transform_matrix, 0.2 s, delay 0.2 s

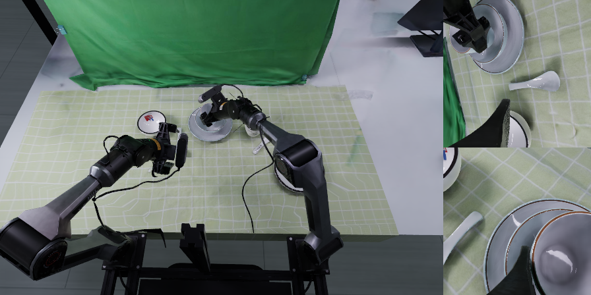R 481 37 89, 47 45 -76, 69 -73 -1, 71. L 280 147 170, 51 -26 -82, -82 15 -55, 98. Camera -108 4 880, 48 -1 -87, 1 -100 3
right matrix: 0.555 0.687 0.469 0.481 0.519 -0.727 0.449 0.037 0.650 -0.006 -0.760 0.089; gripper: 0.071
left matrix: -0.264 -0.820 0.507 0.280 -0.955 0.147 -0.259 0.147 0.138 -0.553 -0.822 0.170; gripper: 0.098

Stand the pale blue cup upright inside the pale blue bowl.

right matrix: 0.562 0.682 0.467 0.481 0.520 -0.731 0.441 0.033 0.643 -0.005 -0.766 0.074; gripper: 0.036
left gripper: 0.099
